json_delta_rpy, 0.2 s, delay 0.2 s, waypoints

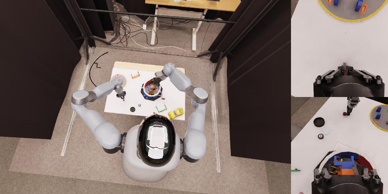R 522 28 120, -23 44 -87, 88 47 0, 65. L 416 294 11, -11 -7 -99, 48 -88 1, 8. Camera -1 42 1400, 31 2 -95, 10 -99 1

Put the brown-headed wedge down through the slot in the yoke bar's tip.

{"right": {"position": {"x": -13.2, "y": -20.0, "z": 28.2}, "rotation": {"roll": 2.8, "pitch": -11.4, "yaw": 3.6}}, "left": {"position": {"x": 4.7, "y": -23.9, "z": 38.2}, "rotation": {"roll": 0.2, "pitch": -0.1, "yaw": -0.3}, "grip": 0.00}}
